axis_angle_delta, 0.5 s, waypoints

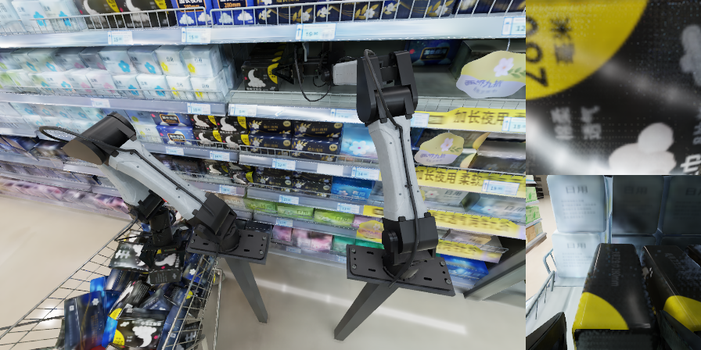R 523 142 81, 5 100 -3, 100 -5 4, 57. L -32 440 -315, -50 -4 -87, 36 -92 -17, 90. Camera -244 2 404, 65 21 -73, 20 -97 -10

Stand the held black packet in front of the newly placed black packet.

right position: -3.9 -6.7 2.5; rotation: 0.21 0.02 -0.98 12.2; gripper: 5.8
left position: 11.0 -3.5 8.4; rotation: -0.31 -0.35 -0.88 40.7; gripper: 4.9
